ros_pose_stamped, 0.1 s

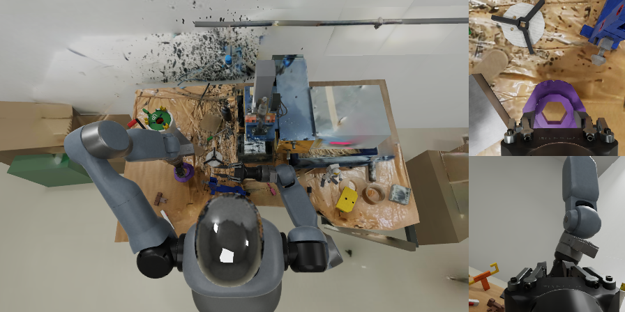R 320 73 241, 3 99 16, 90 -10 43, 25. L 376 242 74, -1 0 -100, -98 -20 1, 60. Camera -16 -15 1283, 36 1 -93, -1 -100 -1
right_pose: {position: {x: 0.3198, y: 0.0727, z: 0.2411}, orientation: {x: -0.351, y: -0.543, z: -0.652, w: 0.397}}
right_gripper: {position: 0.0246}
left_pose: {position: {x: 0.3764, y: 0.2421, z: 0.0738}, orientation: {x: 0.774, y: -0.633, z: -0.001, w: 0.003}}
left_gripper: {position: 0.0598}

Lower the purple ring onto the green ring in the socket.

right_pose: {position: {x: 0.3198, y: 0.0725, z: 0.2411}, orientation: {x: -0.351, y: -0.543, z: -0.651, w: 0.398}}
right_gripper: {position: 0.0252}
left_pose: {position: {x: 0.3769, y: 0.2493, z: 0.1269}, orientation: {x: 0.768, y: -0.640, z: -0.005, w: -0.001}}
left_gripper: {position: 0.0435}
